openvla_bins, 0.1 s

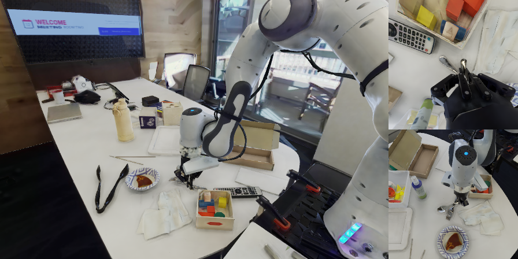R -22 236 850, -4 88 47, -91 16 -38, 13. Camera 642, 2 -89 -46

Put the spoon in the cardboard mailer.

131 114 123 129 126 127 0
